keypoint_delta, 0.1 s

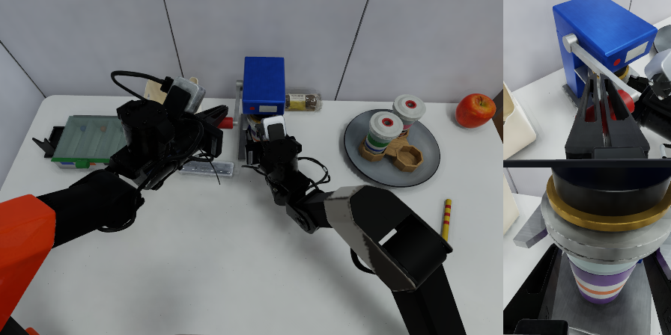R 24 583 443, -22 20 95, 97 1 23, 63. L -52 448 380, 57 25 79, 81 0 -58, 3. Camera 656, 0 86 50, 100 0 0

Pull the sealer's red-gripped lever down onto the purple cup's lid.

R500500500495499499504500501 L498475509498503502505503497
